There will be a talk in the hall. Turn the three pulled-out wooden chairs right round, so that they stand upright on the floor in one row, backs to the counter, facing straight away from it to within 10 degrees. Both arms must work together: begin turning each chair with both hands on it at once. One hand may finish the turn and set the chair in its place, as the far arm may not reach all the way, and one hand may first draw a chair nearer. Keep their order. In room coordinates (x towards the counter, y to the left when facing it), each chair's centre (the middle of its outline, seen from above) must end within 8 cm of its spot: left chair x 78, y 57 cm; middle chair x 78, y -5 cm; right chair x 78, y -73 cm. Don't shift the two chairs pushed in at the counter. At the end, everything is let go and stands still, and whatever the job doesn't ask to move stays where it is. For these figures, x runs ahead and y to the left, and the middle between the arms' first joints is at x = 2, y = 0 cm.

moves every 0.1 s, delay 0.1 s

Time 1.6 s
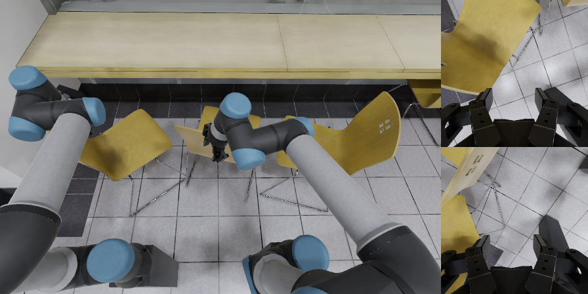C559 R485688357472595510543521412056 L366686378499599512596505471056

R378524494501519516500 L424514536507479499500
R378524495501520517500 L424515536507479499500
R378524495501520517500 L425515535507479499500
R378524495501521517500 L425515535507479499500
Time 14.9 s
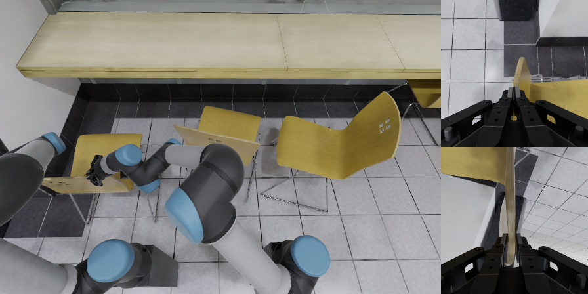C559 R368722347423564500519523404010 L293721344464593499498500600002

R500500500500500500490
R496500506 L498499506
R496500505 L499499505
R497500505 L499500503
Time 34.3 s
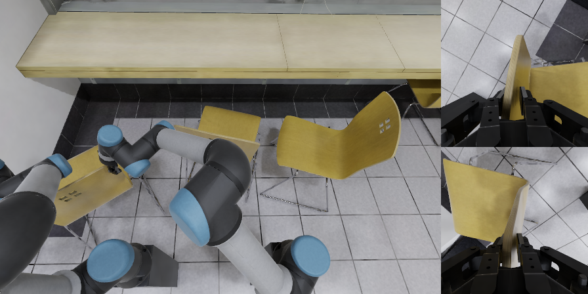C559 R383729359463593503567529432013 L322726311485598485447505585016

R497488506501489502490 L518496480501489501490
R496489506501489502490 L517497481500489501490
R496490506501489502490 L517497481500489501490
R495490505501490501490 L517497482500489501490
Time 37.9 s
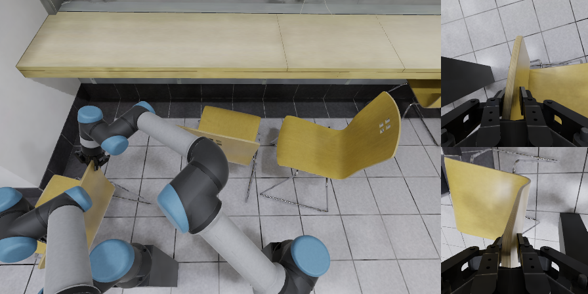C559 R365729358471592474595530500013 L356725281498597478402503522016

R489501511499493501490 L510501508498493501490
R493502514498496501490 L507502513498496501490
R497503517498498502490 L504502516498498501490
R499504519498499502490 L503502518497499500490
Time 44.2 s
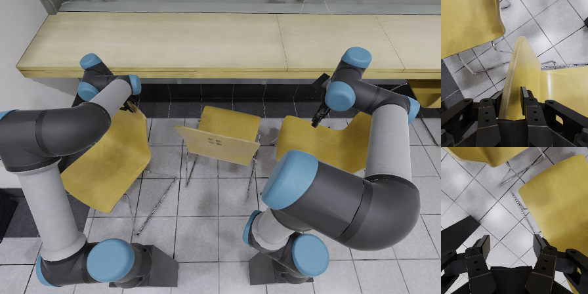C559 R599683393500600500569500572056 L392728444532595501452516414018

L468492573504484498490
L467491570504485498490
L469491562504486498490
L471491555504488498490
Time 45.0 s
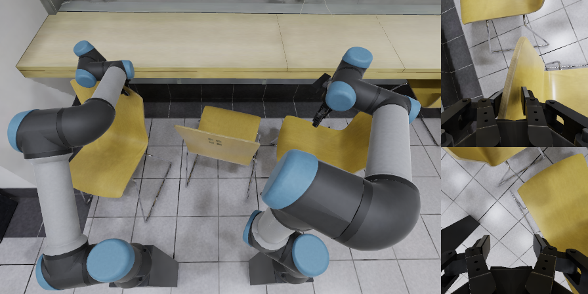C559 R599683393500600500569500572056 L380729469532594510471520406020

L500498525500499500490
L503499524
L504500523499500500490
L505501523
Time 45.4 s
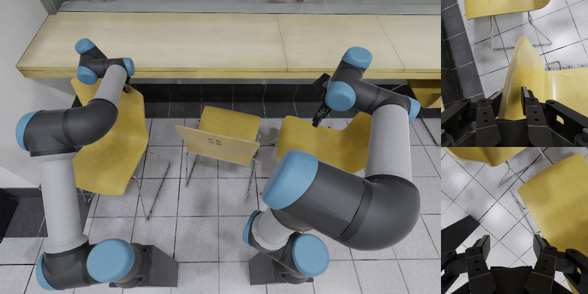C559 R599683393500600500569500572056 L379730475532594510473519406020

L506503521499500501490
L506504518
L505505514499500501539
L505505510499501501539
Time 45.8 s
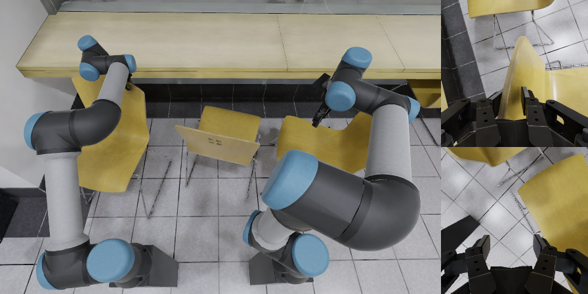C559 R599683393500600500569500572056 L380730480532594509473518405020

L504504506499501500538
L503504504499501500538
L503504502499501500536
L503502501500500500521
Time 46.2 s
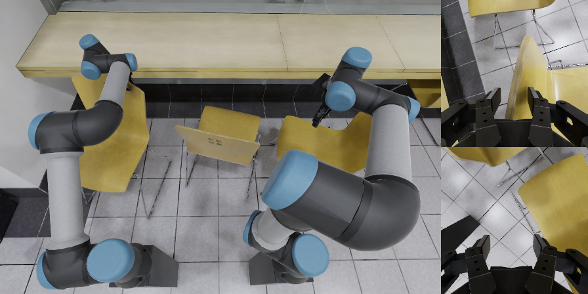C559 R599683393500600500569500572056 L380731481531595508473517405045

L503501501500500500507
L503500501
L503500501
L503500501
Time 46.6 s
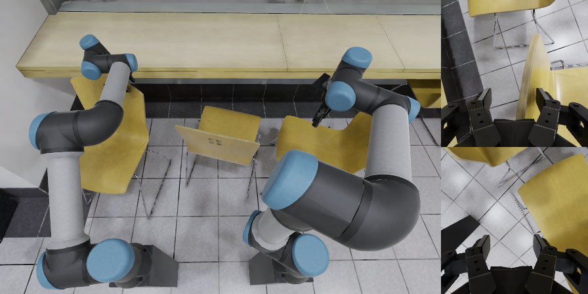C559 R599683393500600500569500572056 L380731481531595508473517405059

L503500501
L501492502
L498483503
L494466505500501500526
L490450507500501500526
L485449497503505502526
L482452487506509504526
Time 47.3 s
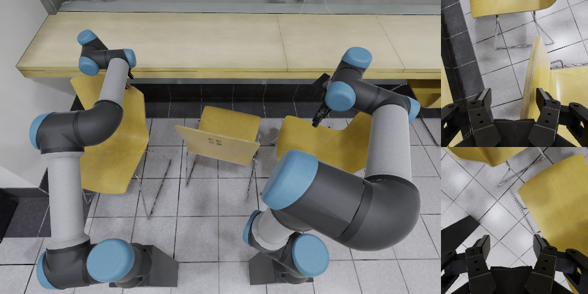C559 R599683393500600500569500572056 L380725483531595508473517405063

L479469461512514507518
L476483440518517510500
L473503419522519513500
L471518403525520515500
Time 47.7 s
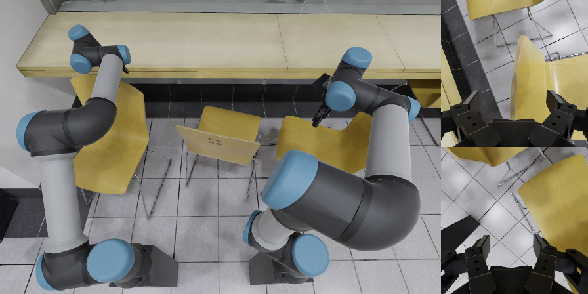C559 R599683393500600500569500572056 L375717476528595513463523410085

L470531394525520517500
L469539389524520518500
L468546389521520519500
L467550390519520519500
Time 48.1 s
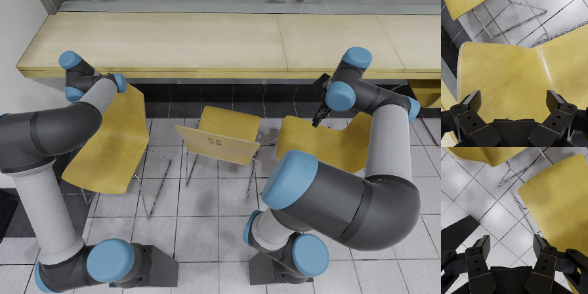C559 R599683393500600500569500572056 L368725453519594528445534424085

L466553392515521519500
L465556394512521519500
L465559396507522518500
L464561397504523518500
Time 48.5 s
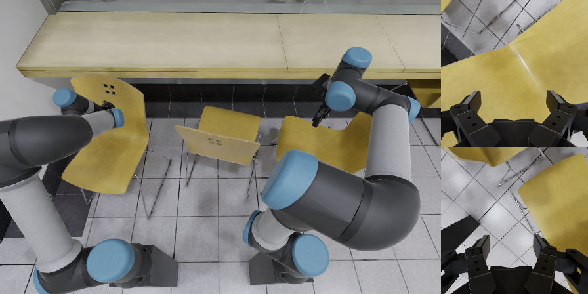C559 R599683393500600500569500572056 L359740424510592539426533441085

L464563399499525517500
L463565401496526516500
L463569402492528515500
L463572403489529513500
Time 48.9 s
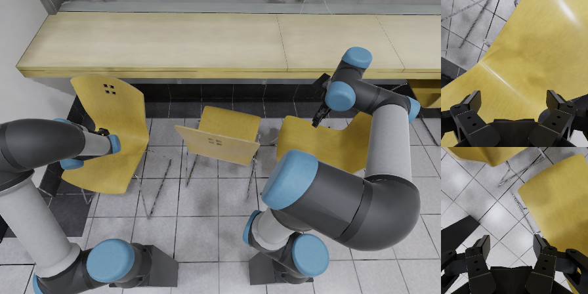C559 R599683393500600500569500572056 L351754403505593537413523456085

L464575404485531512500
L464578406483532511500
L466581408481534509500
L467584410480535508500
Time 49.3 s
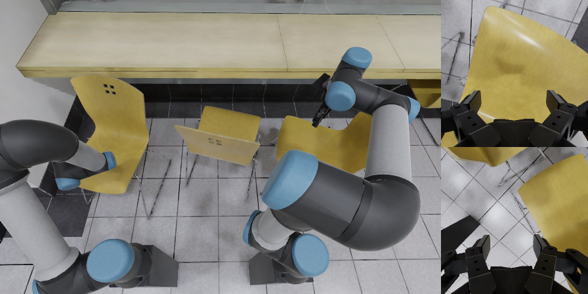C559 R599683393500600500569500572056 L341774378503597524402507480085

L471584420482533506500
L475583430484531505500
L482570449489525504500
L488558465493520503500
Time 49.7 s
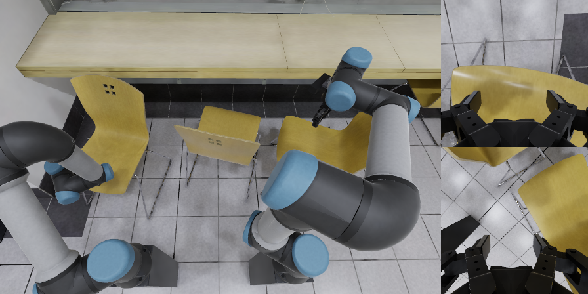C559 R599683393500600500569500572056 L335792361502599510400502504085

L493539479496513502500
L496524489498508501500
L497513495499504501500
L498506498
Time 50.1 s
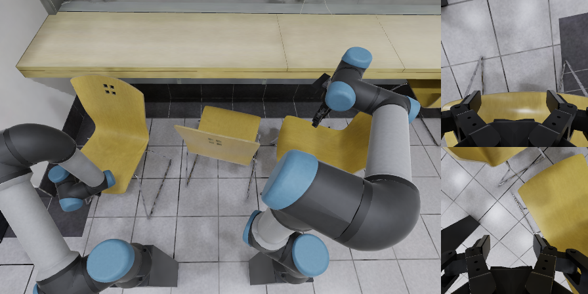C559 R599683393500600500569500572056 L333803355501600506401500517085

L498502500
L498501500
hold
hold
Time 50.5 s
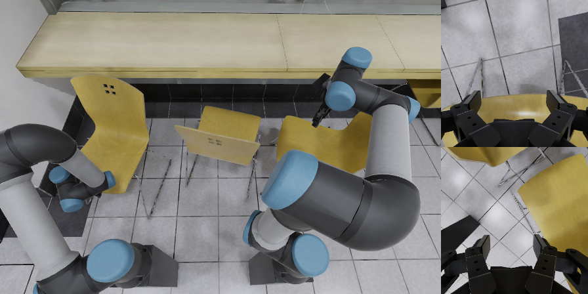C559 R599683393500600500569500572056 L333804354501600505402500518085

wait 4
L499507500
L497515499
L491533497500502499500
L486548495500503499500
L488556499500503500500
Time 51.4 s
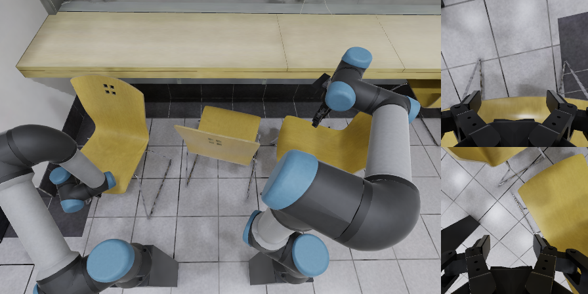C559 R599683393500600500569500572056 L332808354501600505402500518085

L492560503
L498553510
L502546515
L504532518
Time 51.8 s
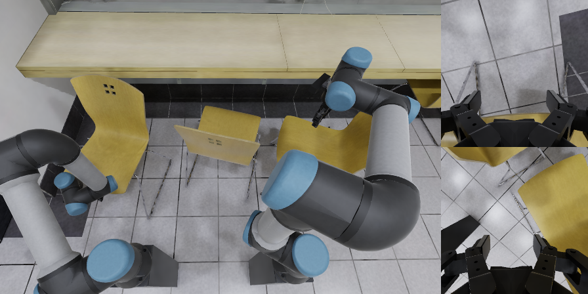C559 R599683393500600500569500572056 L329821355501600505402500520085

L506522520
L508513520
L509507519
L512504517500499499500
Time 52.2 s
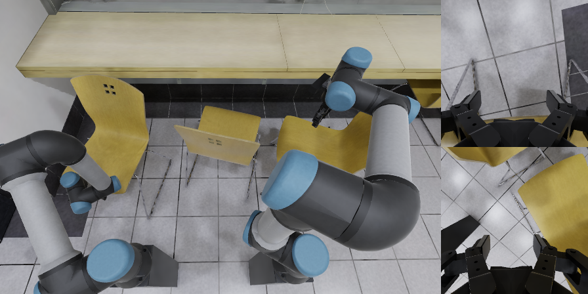C559 R599683393500600500569500572056 L330827359501600505402500520085

L515502515500498499500
L517501514500497499500
L519501514500497500500
L521500515500497500500
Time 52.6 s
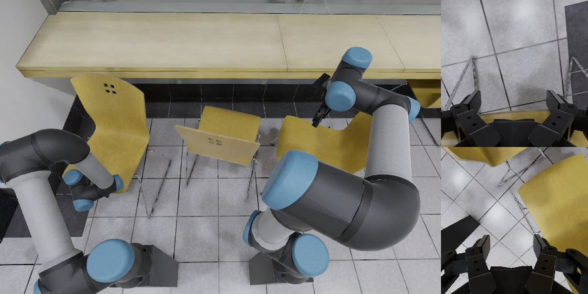C559 R599683393500600500569500572056 L333828363501600505402500519085

L522500516500496500500
L524500518500496500500
L525500519500496500500
L527500521500495500500
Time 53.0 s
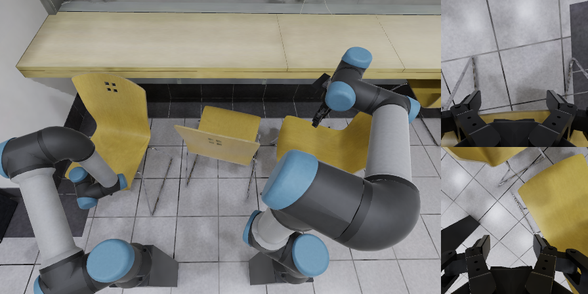C559 R599683393500600500569500572056 L338828366501600505401500515085

L528499523500495499500
L530499525500494499500
L531499527501494499500
L532499529501494500500
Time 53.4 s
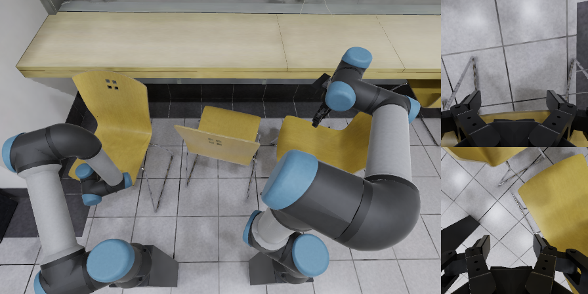C559 R599683393500600500569500572056 L343828370501600505401500511085

L533499531501494500500
L533499532501494500500
L533499533501494500500
L533499533501493500500
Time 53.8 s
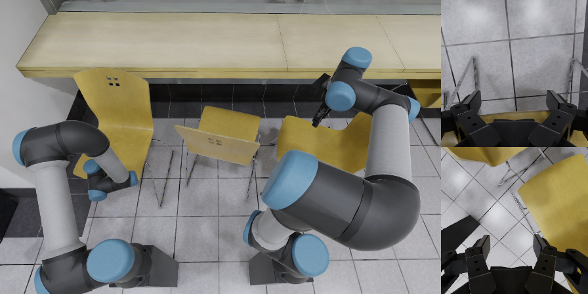C559 R599683393500600500569500572056 L350828377500600505400500506085

L532499534501493500500
L532499534500493500500
L531499535500493500500
L530498534500494500500
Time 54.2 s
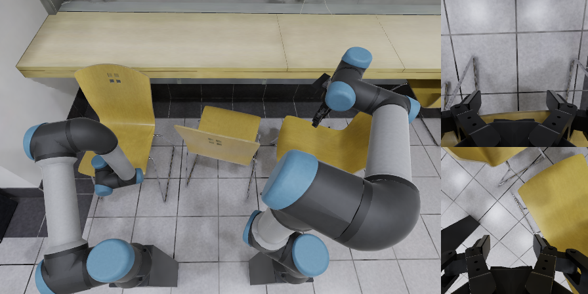C559 R599683393500600500569500572056 L358828384500600505400500499085

L529498534501494500500
L525498530501495500500
L521498526501496500500
L515498519
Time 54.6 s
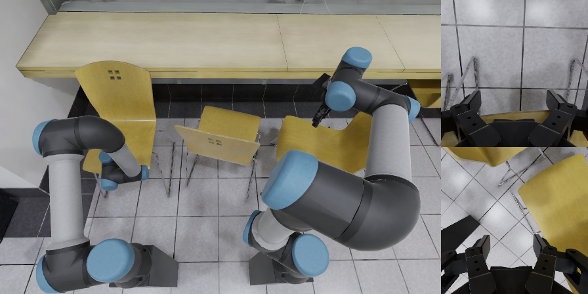C559 R599683393500600500569500572056 L364828391500600505400500494085

L510499513
L506499509
L504499506
L503499505
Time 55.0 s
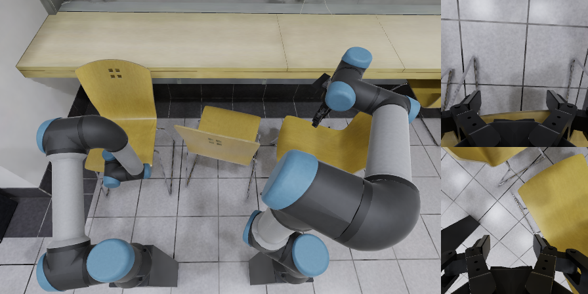C559 R599683393500600500569500572056 L366828394499600505400500492085

L503499504
L503499504
L503499504
L503492500
L503485496
L503469493
L502455490
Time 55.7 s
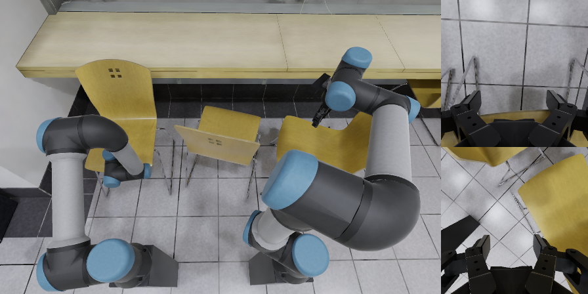C559 R599683393500600500569500572056 L367827393499600505400500492085

R492505500501498501500 L505443493500505501471
R484510499501496502500 L508436495500510502471
R472517498503492504500 L520425499500520504471
R463521497504489505500 L532416502500527506490
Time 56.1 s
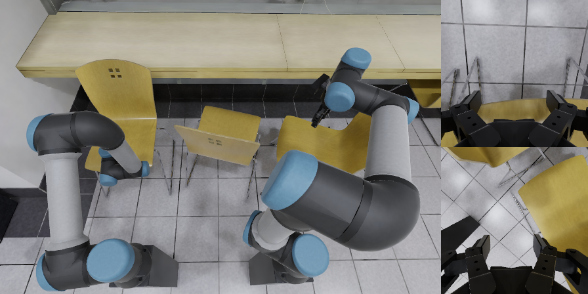C559 R597685393499600501568500574056 L368813392499600505400499497076

R458523496505486507500 L545409505500534507480
R456523496505484507500 L555404507499538508495
R457522495505483508500 L563404508499540509500
R458521495505483508500 L569404508499541509500
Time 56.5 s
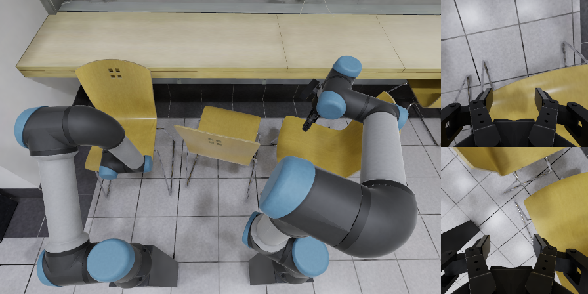C559 R589689392494600504560501580056 L377794393495600506402494521056

R459520495506483508500 L573406508499542510500
R460519495506483508500 L575407508499542510500
R461518495506483508500 L577408508500543510500
R461517495506483508500 L578409509500543510500
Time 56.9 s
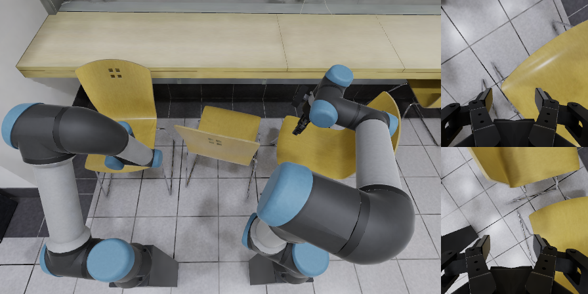C559 R579694391487599507549501587056 L393772396489599508416487553056

R462517495506482508500 L580410509500543509500
R462518495506482509500 L581412509499544510500
R462519495506482509500 L582413510499544510500
R461520495506481509500 L583413511499545510500
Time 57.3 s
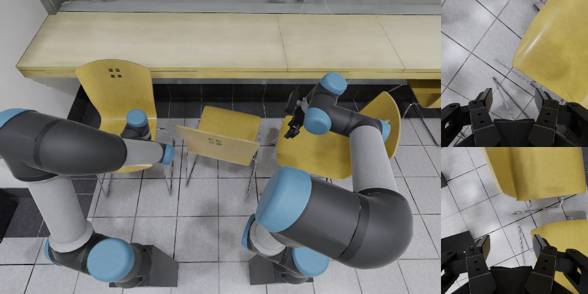C559 R571699390479597509536499593056 L412750398485598512441481579056

R460522496506481509500 L584414512499546510500
R458524496507480509500 L585415514499548511500
R456529497507480510500 L584420515500550511500
R454534498507479510500 L583426517500551511500
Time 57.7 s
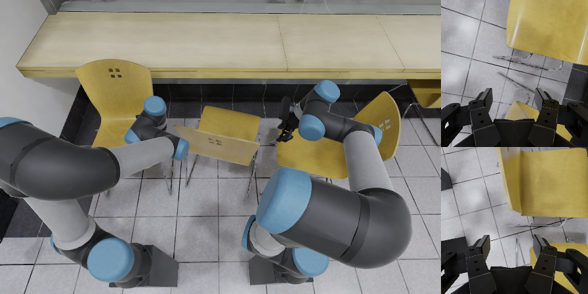C559 R562703389470595510521496598056 L432730402482597518477478595056

R455539500506480510500 L572445518500548511500
R456542502506482509500 L561462519500545510500
R463540503505485507500 L542484517500536508500
R470537503504489506500 L527499514500528506500
